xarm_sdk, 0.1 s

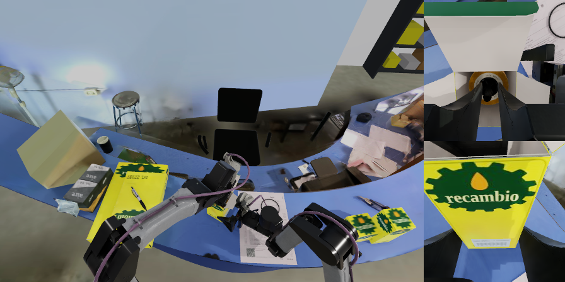R 314 27 45, 49 87 -9, 87 -49 -1, 74. L 331 41 133, 56 -33 -76, -50 -87 1, 22. Camera -63 73 885, 66 2 -75, 4 -100 1
right.set_servo_cartesian([314.0, 27.1, 45.0, -174.1, -84.5, 54.8])
right.set_gripper_position(721)
left.set_servo_cartesian([330.7, 41.3, 132.8, 179.4, -40.5, -29.3])
left.set_gripper_position(215)

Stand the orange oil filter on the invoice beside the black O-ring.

right.set_servo_cartesian([313.9, 27.1, 44.7, -174.0, -84.5, 54.7])
right.set_gripper_position(332)
left.set_servo_cartesian([327.2, 44.7, 136.3, 180.0, -40.8, -29.4])
left.set_gripper_position(225)
